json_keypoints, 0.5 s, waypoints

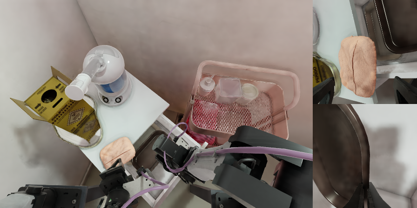R 142 -46 134, 11 37 -92, -61 -71 -35, 3. L 91 75 267, 67 8 -73, -65 -42 -64, 66. Camera 83 -38 812, 40 3 -92, 3 -100 -2
{"right": {"points": [129.3, -90.3, 244.8, 149.1, -37.8, 138.1, 135.1, -54.3, 129.9]}, "left": {"points": [10.2, 65.9, 355.4, 63.4, 57.1, 240.0, 118.9, 92.9, 294.6]}}

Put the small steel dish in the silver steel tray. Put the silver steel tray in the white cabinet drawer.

{"right": {"points": [150.8, -56.4, 208.5, 178.4, 1.7, 106.6, 166.8, -11.9, 97.7]}, "left": {"points": [10.2, 66.0, 355.3, 63.2, 57.0, 239.7, 119.1, 93.1, 294.7]}}
